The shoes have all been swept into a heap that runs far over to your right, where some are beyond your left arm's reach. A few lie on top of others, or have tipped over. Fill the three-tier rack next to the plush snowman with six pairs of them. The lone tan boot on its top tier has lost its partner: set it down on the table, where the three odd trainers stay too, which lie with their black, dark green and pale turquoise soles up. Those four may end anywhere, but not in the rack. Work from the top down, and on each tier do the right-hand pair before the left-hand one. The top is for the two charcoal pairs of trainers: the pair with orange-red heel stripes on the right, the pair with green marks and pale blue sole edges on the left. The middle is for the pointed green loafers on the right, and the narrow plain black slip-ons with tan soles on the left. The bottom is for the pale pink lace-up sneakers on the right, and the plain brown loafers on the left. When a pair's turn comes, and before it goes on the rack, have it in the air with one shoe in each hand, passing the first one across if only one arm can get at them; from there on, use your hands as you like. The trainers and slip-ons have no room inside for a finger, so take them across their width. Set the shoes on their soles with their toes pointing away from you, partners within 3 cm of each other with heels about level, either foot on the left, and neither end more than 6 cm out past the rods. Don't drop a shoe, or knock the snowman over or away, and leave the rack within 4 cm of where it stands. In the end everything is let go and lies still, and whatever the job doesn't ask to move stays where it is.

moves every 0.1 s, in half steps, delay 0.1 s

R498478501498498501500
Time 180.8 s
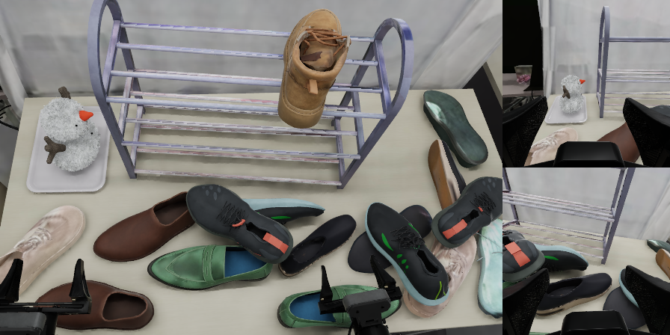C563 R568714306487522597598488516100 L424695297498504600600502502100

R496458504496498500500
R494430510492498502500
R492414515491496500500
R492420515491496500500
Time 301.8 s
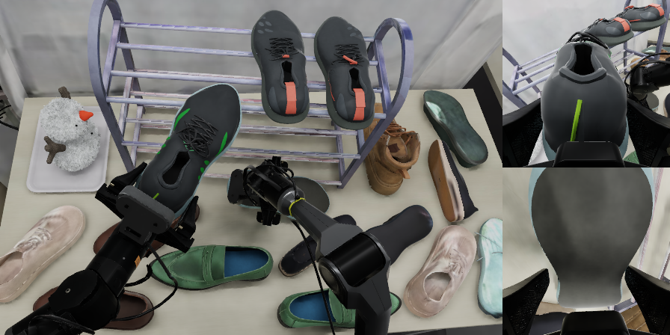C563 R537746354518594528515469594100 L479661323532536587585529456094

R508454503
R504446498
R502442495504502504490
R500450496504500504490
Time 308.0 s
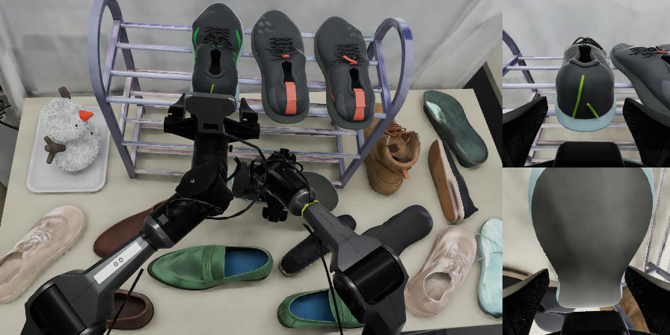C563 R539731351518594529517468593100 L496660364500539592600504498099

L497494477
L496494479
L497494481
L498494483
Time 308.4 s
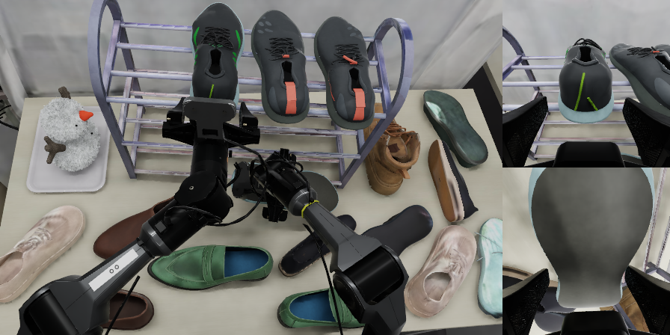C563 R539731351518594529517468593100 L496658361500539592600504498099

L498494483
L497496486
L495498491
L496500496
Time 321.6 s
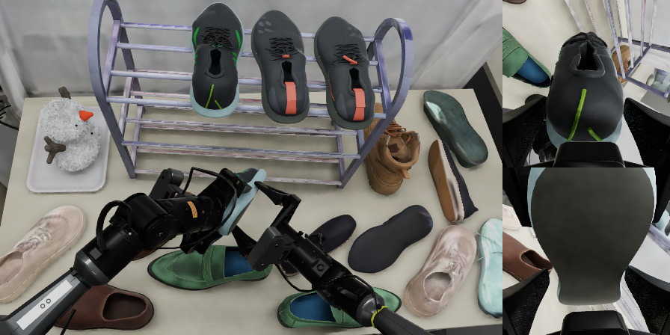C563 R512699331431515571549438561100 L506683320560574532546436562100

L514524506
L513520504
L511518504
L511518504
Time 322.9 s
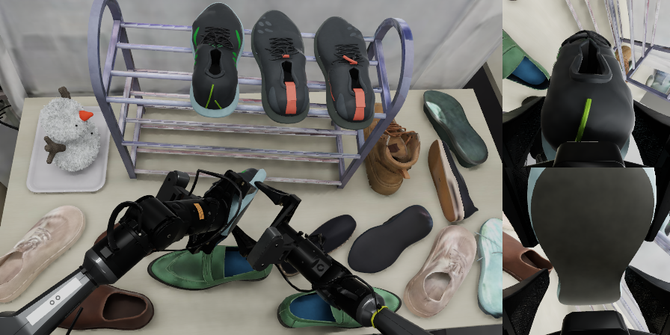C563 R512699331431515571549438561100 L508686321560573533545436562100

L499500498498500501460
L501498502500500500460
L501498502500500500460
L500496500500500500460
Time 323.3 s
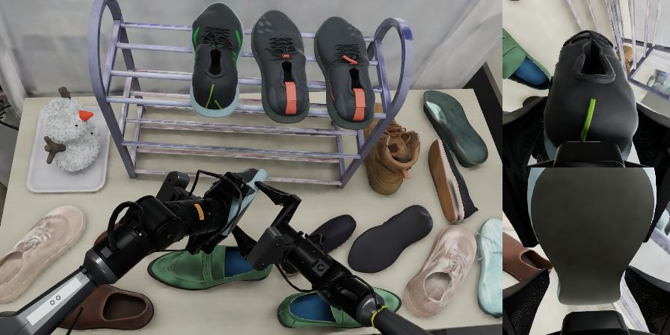C563 R512699331431515571549438561100 L508687321559574532545436562095

L500498500
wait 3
R498500501500500500514
R499498503
R512496489
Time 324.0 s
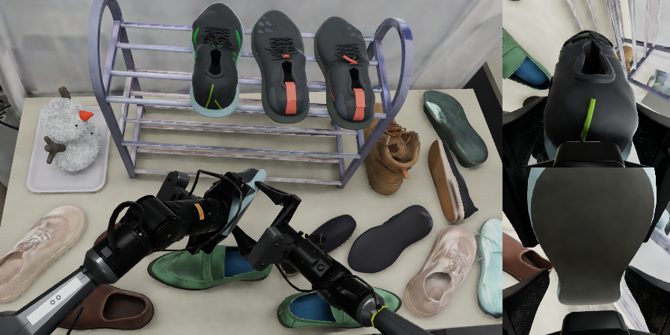C563 R512699331431515571549438561100 L508687321559574532545437563095

R524494477
R537494463 L487478493504502498490
R550504457493502499500 L477460485506502499490
R550516461489504496500 L461440477511502499490
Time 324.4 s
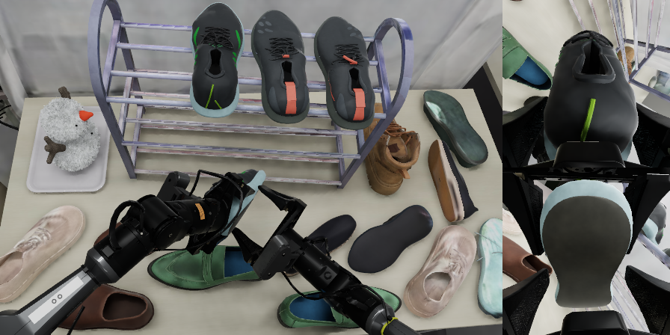C563 R515692325429509570550436559100 L507687320558576530547439564095

R546528468487504493500 L452418471514502497490
R539538476487504491500 L452414477518500495490
R534540483485506492500 L450412481520498495490
R528540488485506492500 L446408482521498494490
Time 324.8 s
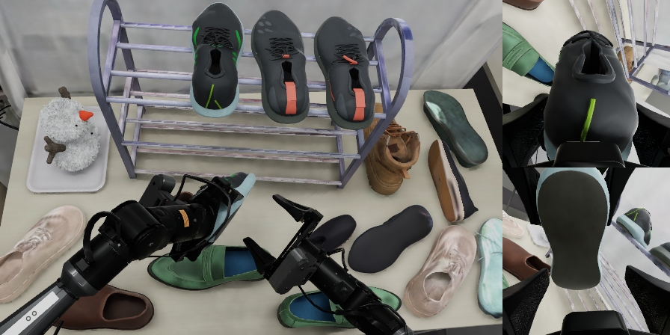C563 R520690320428508569550436559100 L500679315557576533549437561095

R527538491487506491500 L441404481521496494490
R522538495487506491500 L457422486520498495490
R518540500487506491500 L455422487521498494490
R516540505487508493500 L449420488524496495490
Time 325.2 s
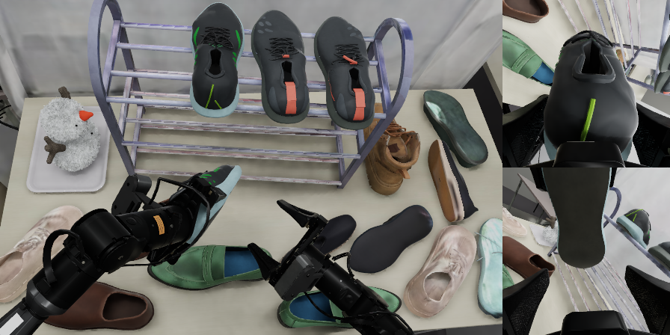C563 R521690318428508569549436559100 L493670312556573538548433557095

R517540507487508493500 L438412484527496495490
R517540507487508493500 L453424488524498495490
R514538506487508493500 L451422491527496495490
R512532505490506494500 L447420493530496498490
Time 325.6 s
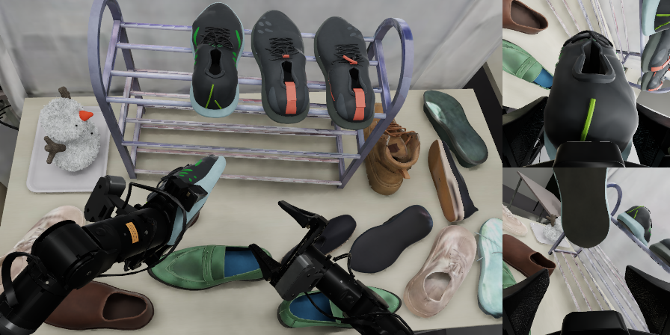C563 R522692318429511570549437560100 L485661309556570545547429553095

R506520504494504496500 L441416494533496499490
R503510501 L456430498528496497490
R501506502 L462436506527496500490
L465442511526496503490
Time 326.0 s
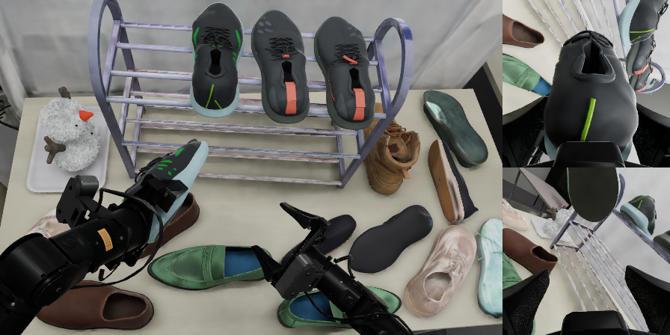C563 R523695318431514571550438561100 L479654309553566553547425547095

L464444514529496503490
L466446513528498502490
L475452508522498500490
L479454508522500500490
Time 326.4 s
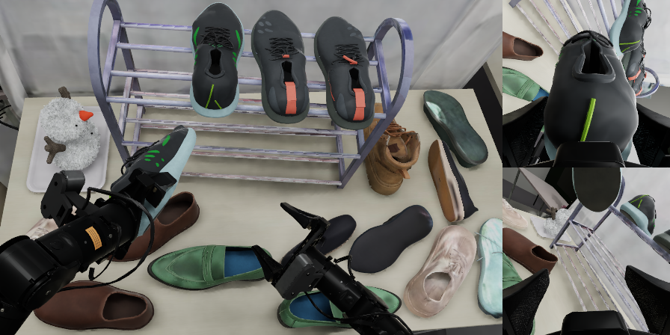C563 R524695318431514571550438561100 L474651311549564559549424542095

L482456509521500501490
L481458512521498501490
L481456512521498501490
L481460512521498501490
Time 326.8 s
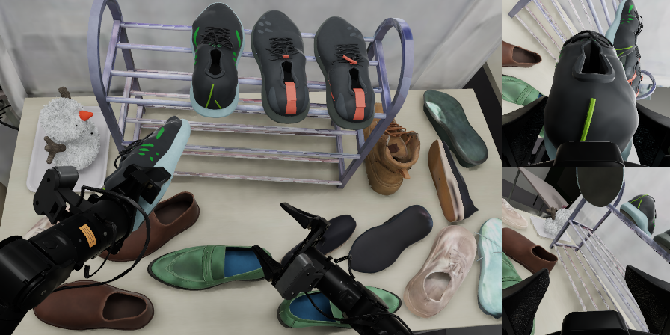C563 R524695318431514571550438561100 L472649313547563562550423540095

L483460511521498501490
L488464508518500500490
L492464506517500498490
L495466503514502497490
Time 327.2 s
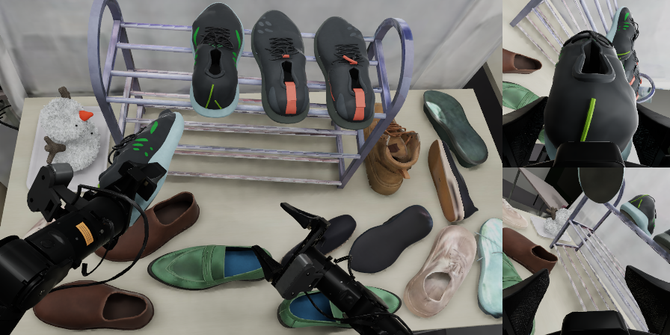C563 R524695318431514571550438561100 L471648314545562564552423538095

L495468503513502495490
L496468502513502495490
L496468502513502495490
L498472501511502495490
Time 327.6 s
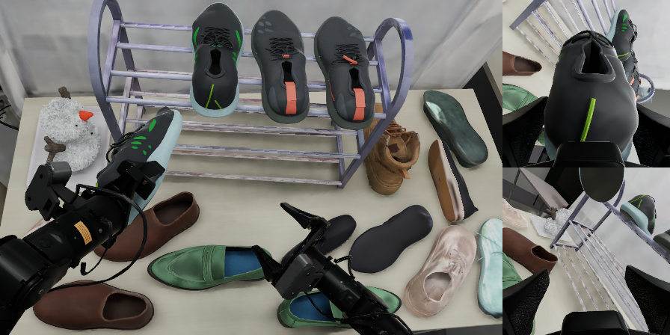C563 R524695318431514571550438561100 L470647314545561565552423537095

L498476501509502495490
L499486498505500497490
L501494497
hold
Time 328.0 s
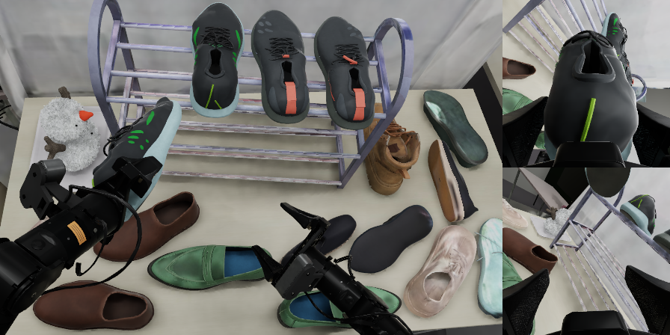C563 R524695318431514571550438561100 L470644314546558568551421533095

hold
hold
L499496503506500504490
L496490506511502508490
L492486515519504515490
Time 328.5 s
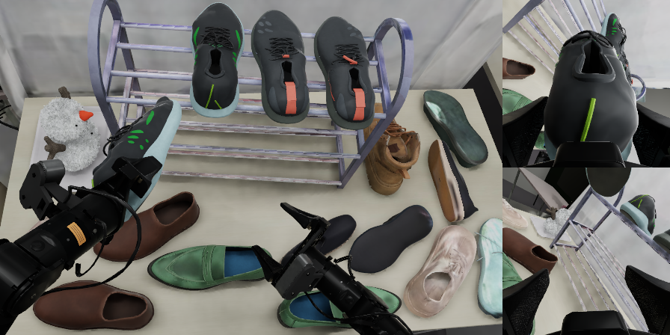C563 R524695318431514571550438561100 L470643315546557569551420532095

L489484519524504521490
L488490529526504529490
L487498536527504536490
L488512542523504542490
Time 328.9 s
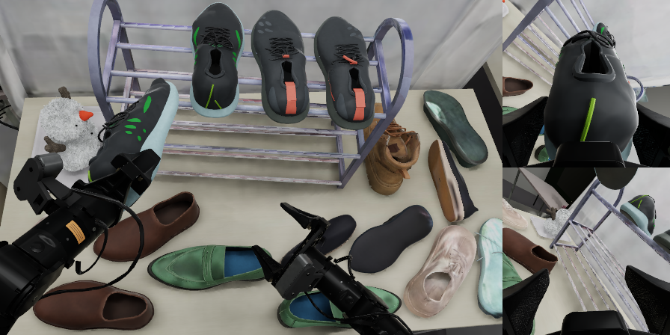C563 R524695318431514571550438561100 L468640318541551575561423519095

L490524547521502546490
L494532550517502547490
L498536553516502550490
L499536552515504551490
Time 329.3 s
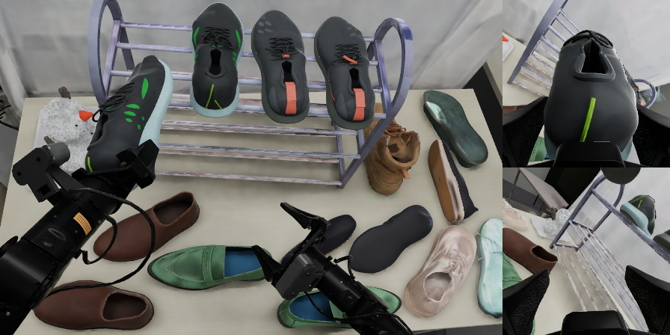C563 R524695318431514571550438561100 L466641324531550581577437510095

L498536550514504549490
L498536546514504549490
L498534544513504547490
L498532541510504546490
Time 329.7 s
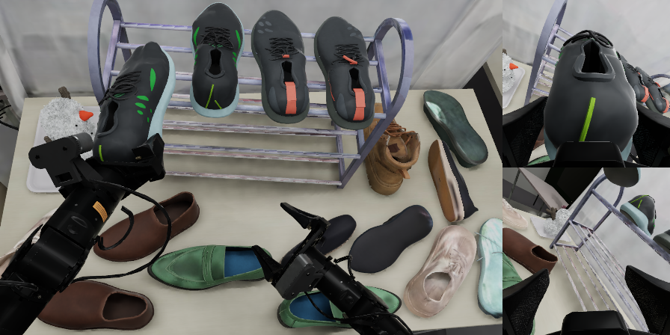C563 R524695318431514571550438561100 L465644331521548585590457502095

L498532541509504545490
L498532537508502543490
L497530533506502539490
L497526526505502531490
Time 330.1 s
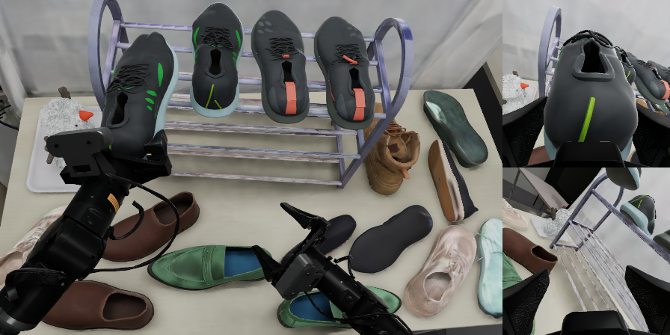C563 R524695318431514571550438561100 L464647336513547587597476498095

L497524521503502528490
L496524522503500528490
L495524521502500526490
L495524521502500526490
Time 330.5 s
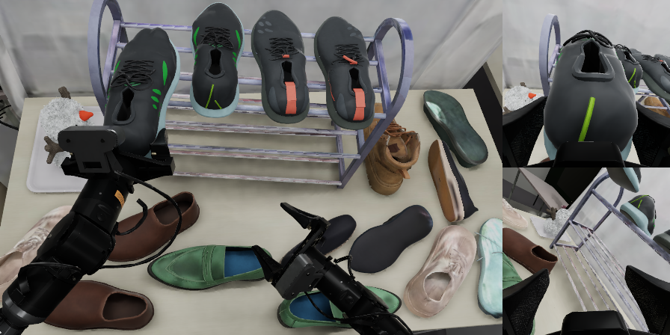C563 R524695318431514571550438561100 L464648339510545589599488495095

L495526521502500526490
L496524518501498520490
L496520513499498512490
L496518509497498508490
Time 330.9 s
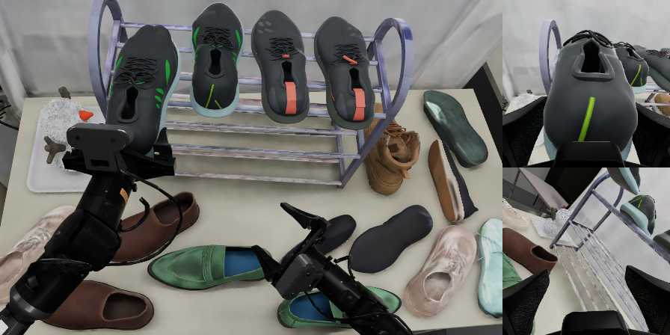C563 R524695318431514571550438561100 L464649340507544590600496494095

L497518508496498506490
L496518506496498506490
L496518506496496506490
L498516505496498506490
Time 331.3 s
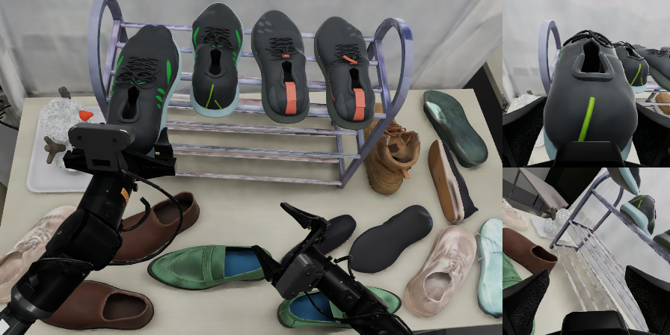C563 R524695318431514571550438561100 L464649341507544590600497494095

L497512504
L496508502
L496504500
L496502500
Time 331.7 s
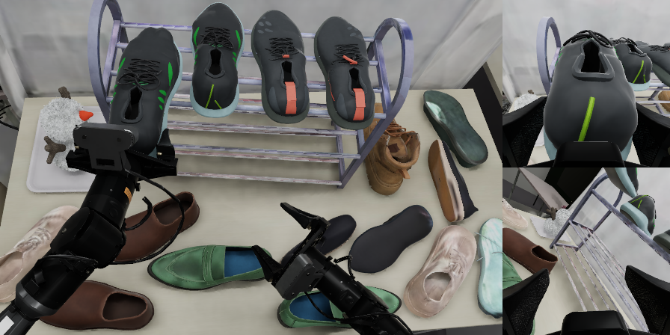C563 R524695318431514571550438561100 L464651341506545589600499494095

hold
hold
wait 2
L503498519502500499490
L506494538
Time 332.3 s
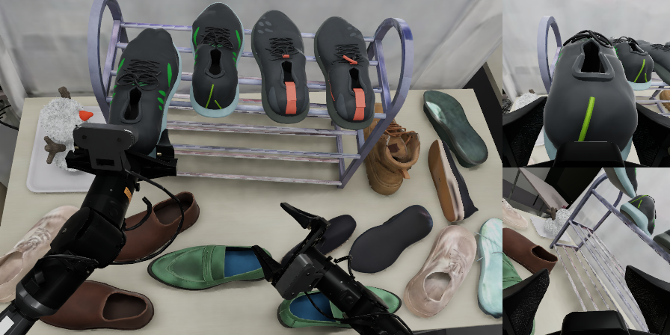C563 R524695318431514571550438561100 L464651341505545589600500495095

L509490563505500497490
L515482578510502493490
L516480557509504491490
L515484560509506491490
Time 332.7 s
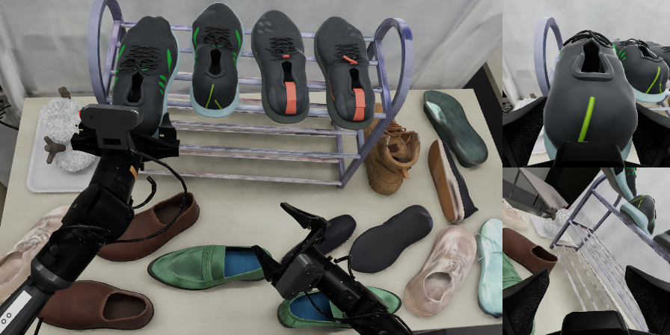C563 R524695318431514571550438561100 L464653353503544590600501497095

L512486568510506493490
L511484553508504494490
L511492557506504495490
L510500564505506493490
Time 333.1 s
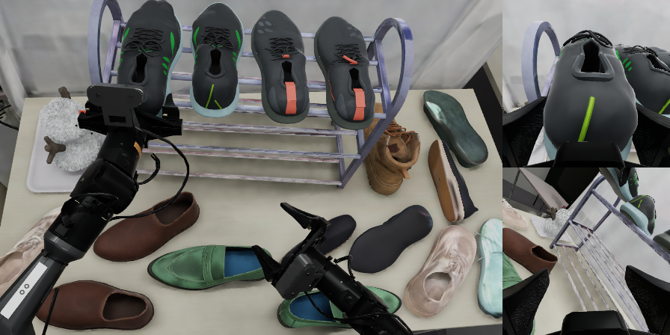C563 R524695318431514571550438561100 L464654362503543590600501496095

L508508568505506493490
L504516565504504494490
L503518550503504496490
L505512540503504496490
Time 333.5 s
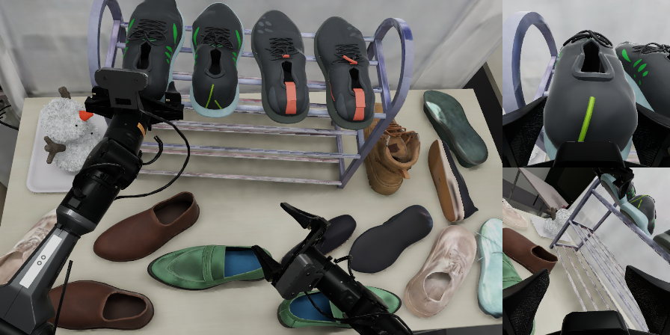C563 R524695318431514571550438561100 L463661374503545589600502496095

L505504524504504494490
L507500514505504493490
L510498506507504492490
L510502502505504493490
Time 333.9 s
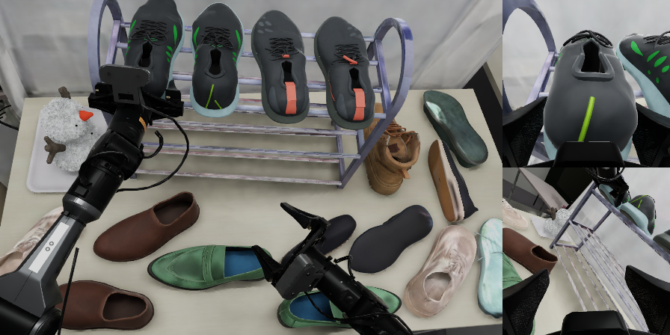C563 R524695318431514571550438561100 L463664377504545589600503495095

L509508500505502493490
L508512498504502494490
L505510497
L504506496
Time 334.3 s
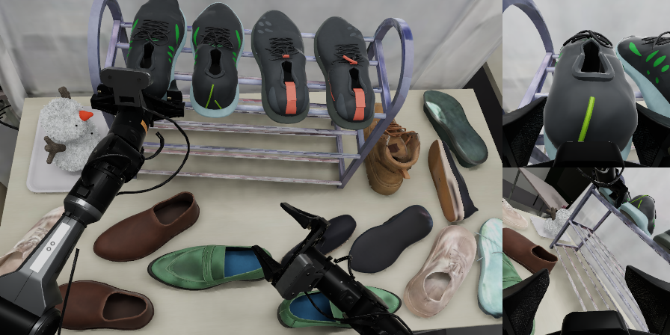C563 R524695318431514571550438561100 L464665378505542590600501494095

L504506496498500496514
L504506494498500496506
L504506494498500496505
L502508495
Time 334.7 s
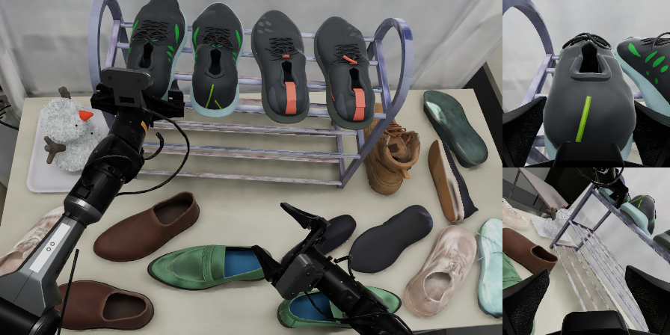C563 R524695318431514571550438561100 L464665378505542591600501494099

L500508496
L501506497
L499494480
L497482463
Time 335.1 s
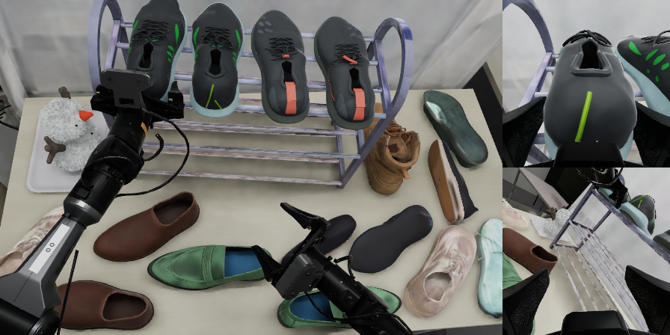C563 R524695318431514571550438561100 L463666377505542591600501494099

L497474450
L498474447
L498480452
L498492465
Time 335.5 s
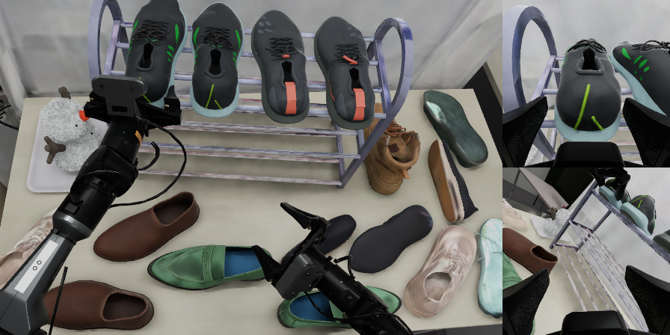C563 R524695318431514571550438561100 L463659369506541591600499494099

L497496472
L497498477
L498498479
L499498480
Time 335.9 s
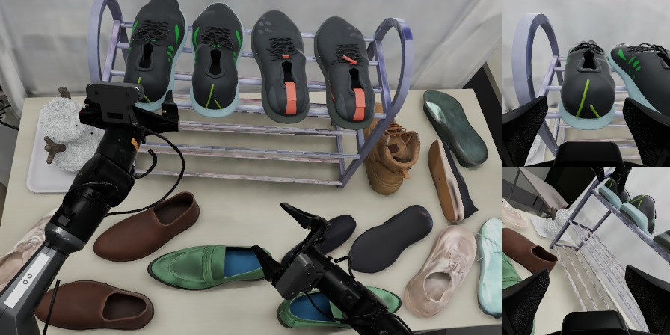C563 R524695318431514571550438561100 L463657365506541591600499494099

L499500480
L499500480
L500500482
L499502485
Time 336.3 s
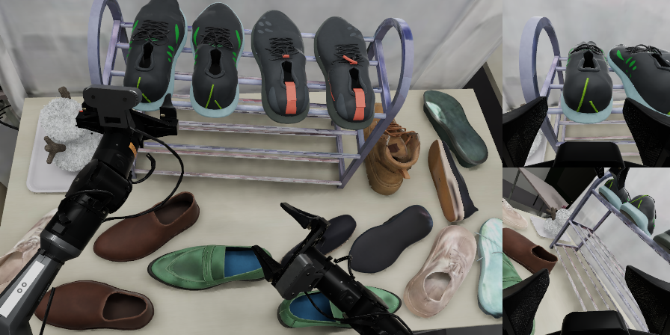C563 R524695318431514571550438561100 L463656362506541591600498494099

L500504491
L500506496
L499508498
L501508497
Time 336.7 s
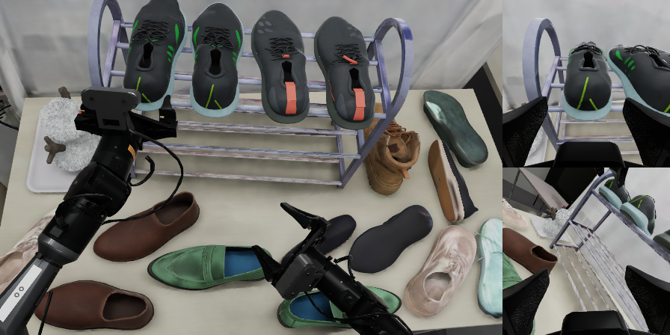C563 R524695318431514571550438561100 L462655361506541591600498494099

L499508498
L499506498
L499504498
hold
hold
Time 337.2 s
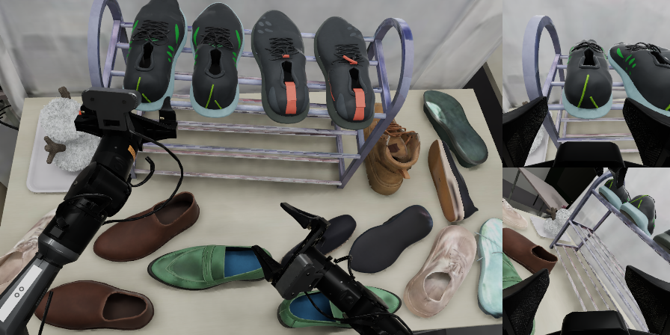C563 R524695318431514571550438561100 L462656361505542591600499494099

hold
hold
R505508506497504495460
R512516510496506488460
R522530516493512477460
